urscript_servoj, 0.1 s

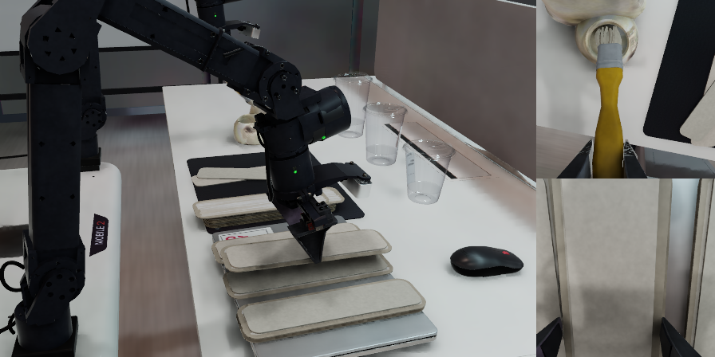R joints 14 96 68 -47 3 11, 345 -221 68, 23 1 -97, 5 -100 0, 69. L joints 12 91 88 -78 0 -1, 305 368 180, 13 3 -99, 23 -97 0, 22. Camera 143 -899 475, 19 90 -40, 98 -21 0
servoj([0.2415, 1.6736, 1.1890, -0.8140, 0.0604, 0.1914]) # right
rq_move(55) # right
servoj([0.2116, 1.5811, 1.5337, -1.3552, 0.0062, -0.0132]) # left
rq_move(192) # left

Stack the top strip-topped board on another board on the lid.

servoj([0.2216, 1.6726, 1.1586, -0.7744, 0.0534, 0.1647]) # right
rq_move(72) # right
servoj([0.2184, 1.5978, 1.5563, -1.4078, 0.0004, -0.0045]) # left
rq_move(255) # left
